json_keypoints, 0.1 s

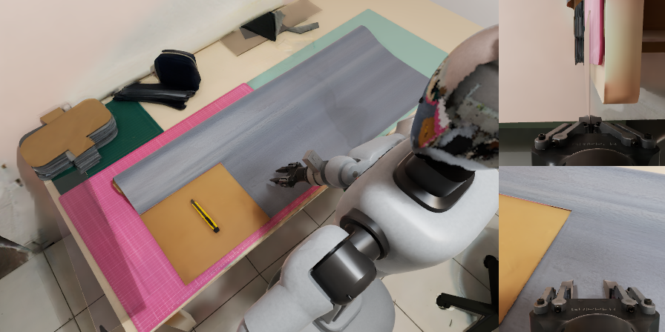R 358 -7 59, 67 21 -71, 31 -95 0, 41. L 334 717 7, 100 4 0, 0 0 -100, 2. Camera -2 428 1053, 39 -34 -86, -65 -76 0
{"right": {"points": [277.4, -32.2, 143.6, 348.8, 22.7, 58.6, 367.7, -35.8, 58.9]}, "left": {"points": [213.9, 713.0, 6.8, 333.8, 717.3, -4.5, 333.9, 717.4, 17.8]}}

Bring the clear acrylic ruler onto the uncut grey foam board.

{"right": {"points": [279.8, -34.7, 144.1, 351.3, 21.8, 60.2, 372.1, -36.1, 61.5]}, "left": {"points": [206.5, 713.8, 8.3, 326.4, 718.1, -1.9, 326.4, 718.1, 18.1]}}
